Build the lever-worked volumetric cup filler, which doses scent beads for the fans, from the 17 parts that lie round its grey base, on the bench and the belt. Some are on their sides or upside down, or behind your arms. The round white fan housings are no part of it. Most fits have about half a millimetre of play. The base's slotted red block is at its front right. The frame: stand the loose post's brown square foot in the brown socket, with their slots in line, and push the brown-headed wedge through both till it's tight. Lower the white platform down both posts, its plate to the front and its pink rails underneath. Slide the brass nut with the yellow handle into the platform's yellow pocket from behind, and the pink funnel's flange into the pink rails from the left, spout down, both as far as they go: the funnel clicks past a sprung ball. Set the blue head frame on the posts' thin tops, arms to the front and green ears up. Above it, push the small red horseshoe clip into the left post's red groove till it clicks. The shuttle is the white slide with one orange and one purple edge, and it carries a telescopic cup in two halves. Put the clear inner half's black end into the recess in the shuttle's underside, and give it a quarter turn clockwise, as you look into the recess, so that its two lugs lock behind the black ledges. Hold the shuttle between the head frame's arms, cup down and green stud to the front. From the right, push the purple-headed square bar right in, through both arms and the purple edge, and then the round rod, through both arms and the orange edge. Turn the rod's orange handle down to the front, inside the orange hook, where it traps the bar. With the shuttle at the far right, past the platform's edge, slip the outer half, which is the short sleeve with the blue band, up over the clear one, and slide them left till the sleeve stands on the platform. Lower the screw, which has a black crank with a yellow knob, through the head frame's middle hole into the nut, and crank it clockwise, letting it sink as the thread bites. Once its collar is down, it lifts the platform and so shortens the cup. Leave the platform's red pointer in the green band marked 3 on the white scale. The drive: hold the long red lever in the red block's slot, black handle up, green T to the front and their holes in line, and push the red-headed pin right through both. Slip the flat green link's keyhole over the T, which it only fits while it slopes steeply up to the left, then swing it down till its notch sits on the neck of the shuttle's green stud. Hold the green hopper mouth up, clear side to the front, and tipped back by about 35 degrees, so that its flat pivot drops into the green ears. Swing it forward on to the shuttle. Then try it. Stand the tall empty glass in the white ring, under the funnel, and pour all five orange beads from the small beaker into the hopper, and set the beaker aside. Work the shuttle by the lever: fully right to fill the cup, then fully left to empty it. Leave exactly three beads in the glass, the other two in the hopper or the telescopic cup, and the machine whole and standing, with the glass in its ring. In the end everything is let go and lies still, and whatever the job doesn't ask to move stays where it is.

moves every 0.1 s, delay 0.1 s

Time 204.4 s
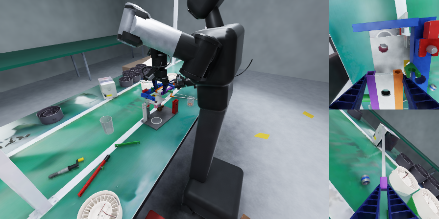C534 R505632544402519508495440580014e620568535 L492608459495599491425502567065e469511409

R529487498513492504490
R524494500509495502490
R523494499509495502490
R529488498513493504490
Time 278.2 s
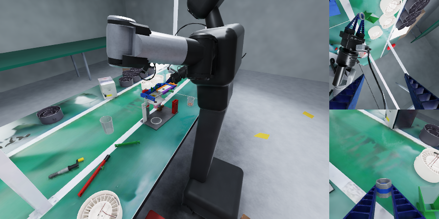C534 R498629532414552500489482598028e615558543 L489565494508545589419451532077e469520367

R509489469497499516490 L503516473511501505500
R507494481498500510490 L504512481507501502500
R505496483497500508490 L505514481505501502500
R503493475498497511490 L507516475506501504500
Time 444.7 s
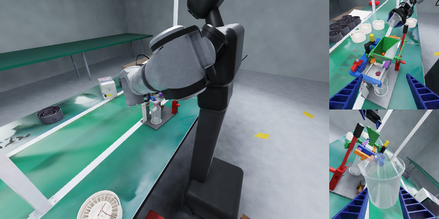C534 R522603519432502426439443555051e616556544 L488586434524537590597500474083e506522327

R515522499494505491490
R514521498494505492490
R517524497492507490490
R517523496493506491490
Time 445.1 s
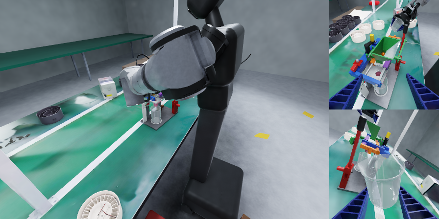C534 R528612519427505432437457565051e619557542 L488586434524537590597500474083e506522327

R516522494494505492490
R517526493493506491490
R517525493493506491490
R516525492494506492490
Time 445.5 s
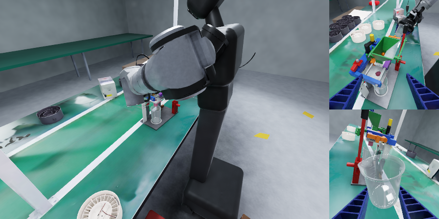C534 R535622516422508438438471573051e623559538 L488586434524537590597500474083e506522327

R517527489494506492490
R517527487494506492490
R515526487494506493490
R515528485494505493490
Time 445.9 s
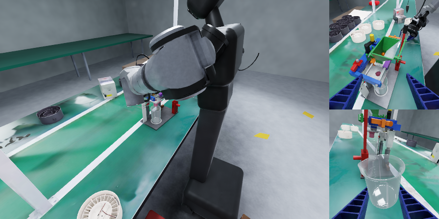C534 R541633512418512444442484580051e626562534 L488586434524537590597500474083e506522327

R514527486495505493490
R512525487496504494490
R510522488497503496490
R507519490498503497490
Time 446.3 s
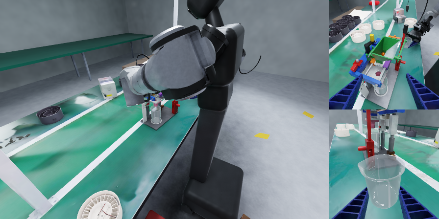C534 R547644506416516448447495585051e628567529 L488586434524537590597500474083e506522327

R506514492498502497490
R505512494498501498490
R503511496
R501509496499501499490
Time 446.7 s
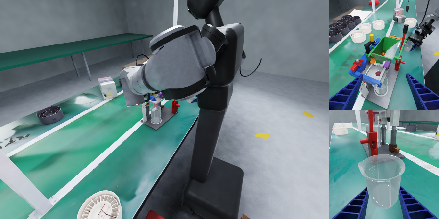C534 R549650504415517450449499586051e628571526 L488586434524537590597500474083e506522327

R501507497
R502506497
R501506497
R500506497499500499490
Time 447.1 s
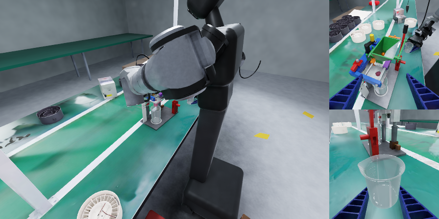C534 R549652503415518450450500586051e627573525 L488586434524537590597500474083e506522327

R501506497
R501504498
R500501498
hold
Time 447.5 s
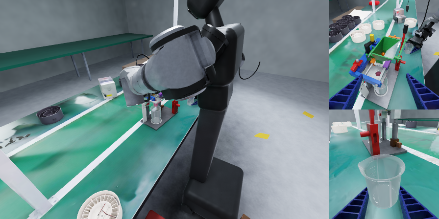C534 R550654502415519450450501586051e626574524 L488586434524537590597500474083e506522327

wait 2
R499502499
R499504499
R500505500
R501505500
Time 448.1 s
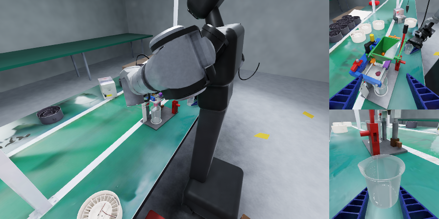C534 R549655502415518450450501586051e625575523 L488586434524537590597500474083e506522327

R500506500
R500506500
R500503500
R501502500
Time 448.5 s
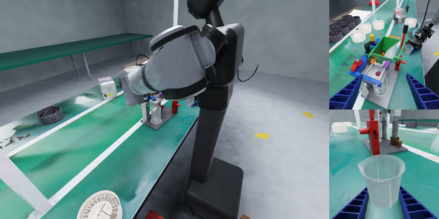C534 R549656502415518450450501586051e624577523 L488586434524537590597500474083e506522327

R501502500
R501502500
R501502500
R501502500
R501502500
R501502500
R501502500501501499518
R501502500500501499518
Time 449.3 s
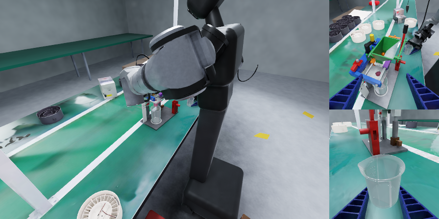C534 R549656502415518450450501586052e624577523 L488586434524537590597500474083e506522327

R501500501500500500514
R500498501
hold
hold
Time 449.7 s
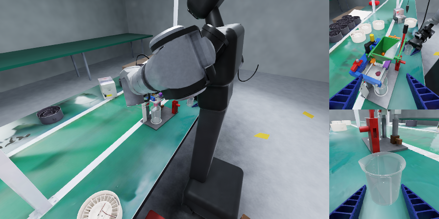C534 R550657502415519451450501587067e624577523 L488586434524537590597500474083e507522327

hold
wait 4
R506499504 L500514498500494501500
R513497508 L500529496500489502500
R515498510 L503529496500490501500
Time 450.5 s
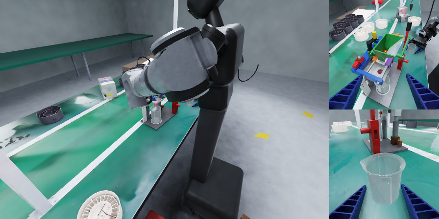C534 R552656503415518450450500586067e625576523 L487592433516538591598503482083e509525326

R513495510 L502529497500490501500
R512491510499500500500 L501532497501489501500
R511490510 L502531497501490500500
R508487510500498501500 L501532496500491500500
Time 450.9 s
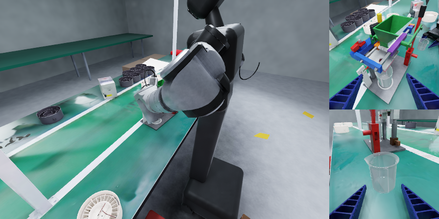C534 R556653507415518450449501586067e626574524 L487603432503538593600505495083e515532324

R507482510500497502500 L501534496500491500500
R505480509499497502500 L500534496500491499500
R502477507498496502482 L500534496500493498500
R499473507498495502482 L500535495500494498500
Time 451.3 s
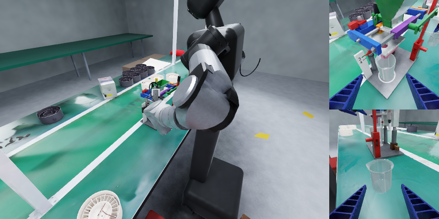C534 R559646511417515446446500584063e627569528 L488617430491538592600504508083e522544323

R498472507499495502490 L500535495500494499500
R495469504499494503485 L501534495501495498500
R493467501498493503486 L501535496501496497500
R491467501498493503492 L500536495500497497500
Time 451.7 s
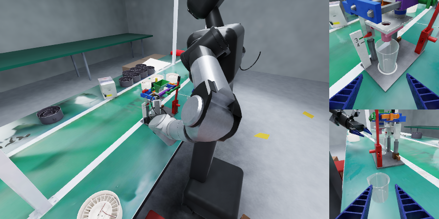C534 R559634513422512439439500579041e627561534 L488631428485538591599502515083e528556326

R488467499499493504500 L500520497
R487466496499492504500 L500506499
R487467495499492503500
R485469493499491502500
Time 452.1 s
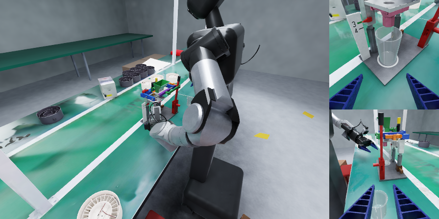C534 R554621512428508431430499572036e626553539 L487638427484538591598500517083e529561328

R483469490499491502500
R483470490500491502500
R483473487500491501500
R481474485500491501500
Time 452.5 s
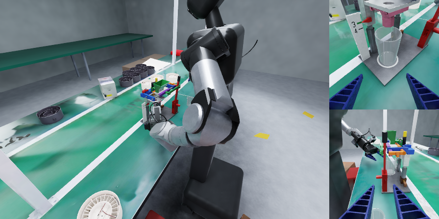C534 R547607508439506421421498561036e622545544 L488638427484538591598500517083e529561328

R481475485500491502500
R480478483501491502500
R479480479502492501500
R481481480501493501500
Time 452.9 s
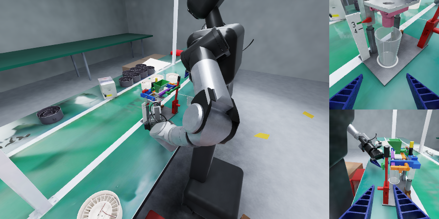C534 R540599502448506415415497552036e618542547 L488638427484538591598500517083e529561328

R482485480501493500500
R483490480501494500500
R485491481500495501500
R490494487500497500500
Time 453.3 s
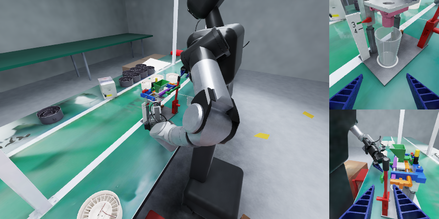C534 R532594494456508410410496544036e614542549 L488638427484538591598500517083e529561328

R492496489500498500500
R493498489500498500500
R494497490
R495498492500498500500
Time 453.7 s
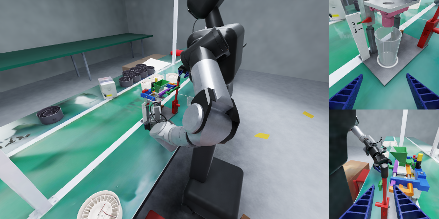C534 R528593490458508410409496542036e612544550 L488638427484538591598500517083e529561328

R496499492
R496498493
R497498494
R497499494500499500500
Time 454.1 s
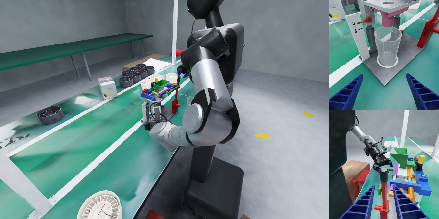C534 R527592488459508409409496540036e611544550 L488638427484538591598500517083e529561328

R497499494
R498499496
R500499498
hold
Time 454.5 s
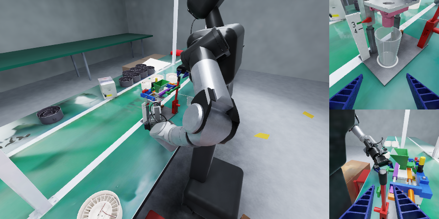C534 R526592487460509409408496540036e610545550 L488638427484538591598500517083e529561328

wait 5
R497501493501499500500
R495501488
R495499487
R497499493
R498500494
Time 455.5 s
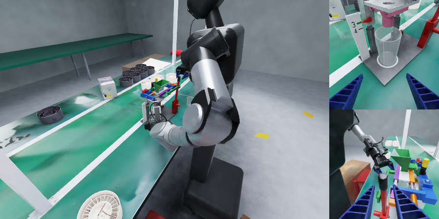C534 R524592483461509409408495539036e609546550 L488638427484538591598500517083e529561328

R497501494
R498500493
R498500494
R498500494
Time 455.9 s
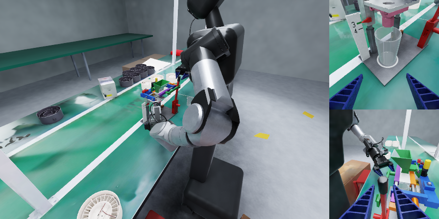C534 R523592481461509409408495539036e608547550 L488638427484538591598500517083e529561328

R498500496
R499500496
R498500496
R499500497500500499495
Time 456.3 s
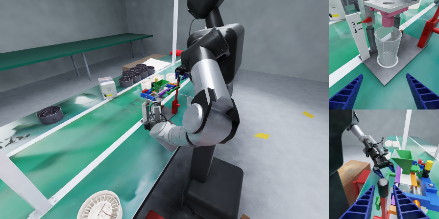C534 R523593479461509409408496539036e608548550 L488638427484538591598500517083e529561328

R500500499500500499495
R500500500501500500494
R500500501501500500494
R500500500500500500494
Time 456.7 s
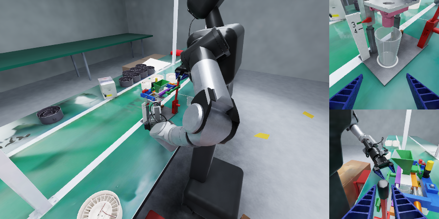C534 R523593478461510409408496539029e608548550 L488638427484538591598500517083e529561328

R500500500500500501494
R500500500500500501494
R500500500500500500494
R500500501500500500494
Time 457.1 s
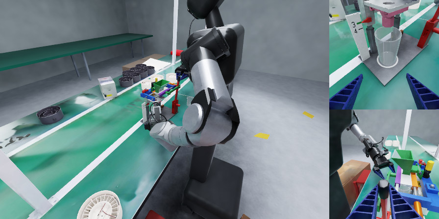C534 R523593478461510409408496539021e608548550 L488638427484538591598500517083e529561328

R500500501500500500494
R500500501500500500495
R500500500500500500495
R500500500500500500507
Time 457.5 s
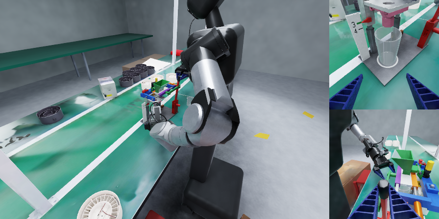C534 R523593478461510409408496539019e608548550 L488638427484538591598500517083e529561328

R499500501
R499500501
R500500500
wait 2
R501500502499500501500
R503500504498500502500
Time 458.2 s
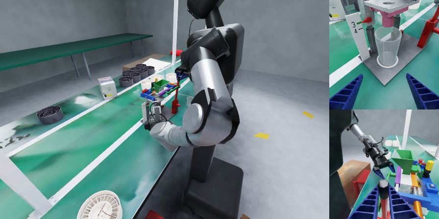C534 R523593478461510409408496539019e608548550 L488638427484538591598500517083e529561328

R503501506497500502500
R502501504
R502501504498500501500
R503500505497500502500
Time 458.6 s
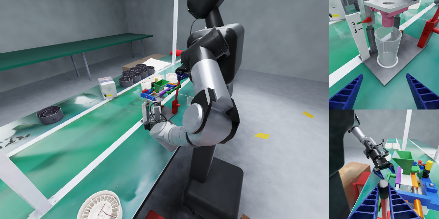C534 R524593480461506408408495539019e608550549 L488638427484538591598500517083e529561328

R503501505497500502500
R502501504
R500500500
hold
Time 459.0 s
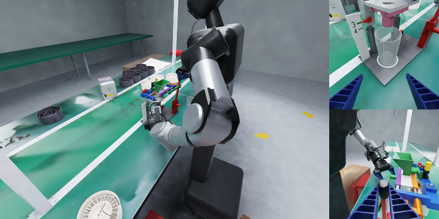C534 R525593481461502408408494539019e609551549 L488638427484538591598500517083e529561328

hold
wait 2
R499500499501500499500
R497500497503500498500
R496499496504500498500
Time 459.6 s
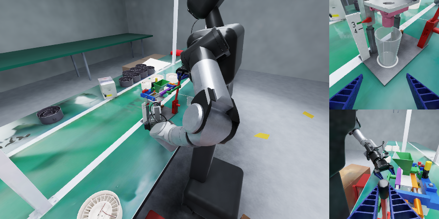C534 R524593480461504408408495539019e609551549 L488638427484538591598500517083e529561328

R496499496504500497500
R497499497503500498500
R498499496502500499500
R497499495503500498500
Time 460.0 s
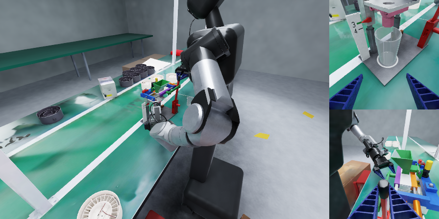C534 R523593479461509409408496539019e608548550 L488638427484538591598500517083e529561328

R496499495503499498500
R496499495503499498500
R497499496
R498499496502500499500
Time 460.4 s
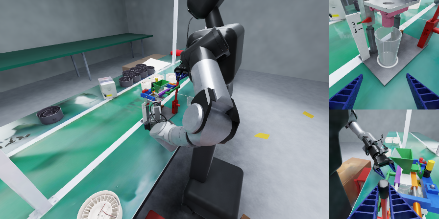C534 R521592477461514409408497539019e607546551 L488638427484538591598500517083e529561328

R497500495503500498500
R496499495503500498500
R496499495503500498500
R498500496
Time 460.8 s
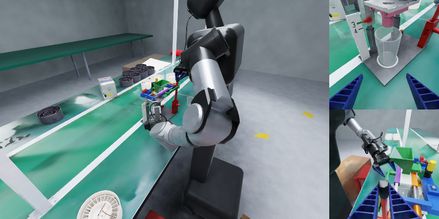C534 R520592475461519410408499539019e605544552 L488638427484538591598500517083e529561328

R498500496502499499500
R496500495503500498500
R496500495503500498500
R497500495503499499500
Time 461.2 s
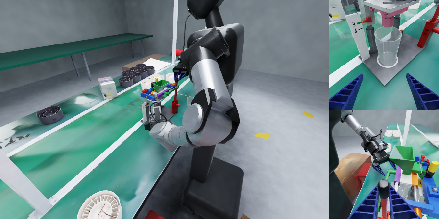C534 R519592473462524411408500539019e603543552 L488638427484538591598500517083e529561328

R498500496502500499500
R497500496502500499500
R497500496503500498500
R496500495503500498500
